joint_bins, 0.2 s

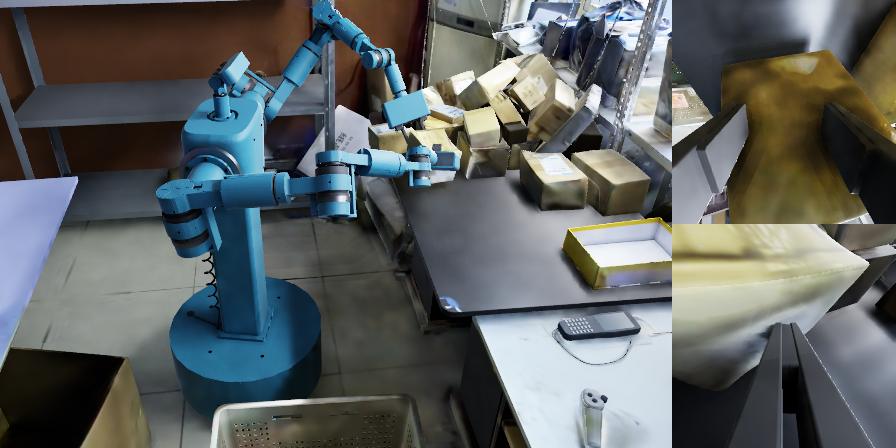R joints 8 91 142 47 3 30 -85, 650 86 104, 28 79 -55, 96 -23 15, 0. L joints -54 60 49 -101 -140 35 -144, 579 240 107, 40 -46 -79, 91 32 27, 49. Camera 501 -1558 992, -9 82 -56, 99 11 0

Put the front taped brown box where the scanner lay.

132 115 128 138 127 128 126 0 136 139 119 139 123 127 128 172
